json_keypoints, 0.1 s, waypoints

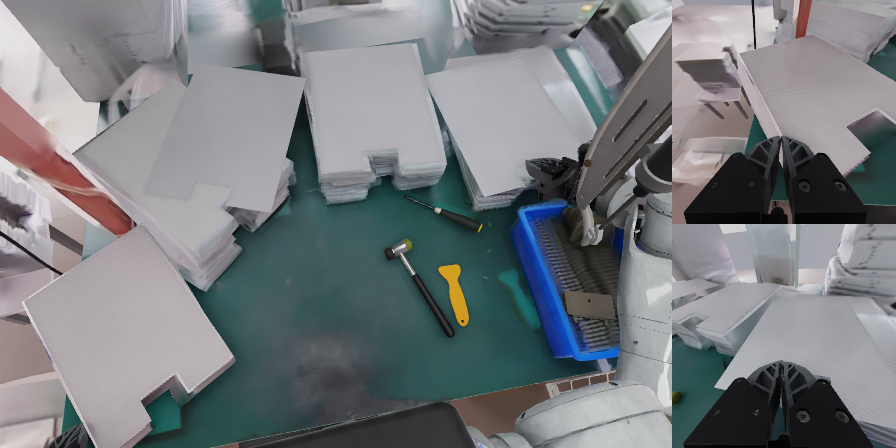R 423 -453 142, 80 25 -54, 25 -97 -7, 0. L 146 415 69, 69 0 -72, 0 -100 -1, 0. Camera 97 0 790, 40 -9 -91, -21 -98 0
{"right": {"points": [326.5, -482.9, 207.7, 420.3, -443.6, 143.2, 425.2, -462.9, 141.7]}, "left": {"points": [62.6, 414.7, 155.2, 145.9, 405.0, 68.8, 146.0, 425.0, 69.0]}}

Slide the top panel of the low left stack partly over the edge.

{"right": {"points": [326.4, -483.7, 207.1, 420.0, -444.2, 142.4, 425.0, -463.5, 140.9]}, "left": {"points": [66.2, 403.9, 149.1, 149.7, 393.9, 62.9, 149.7, 413.9, 62.9]}}
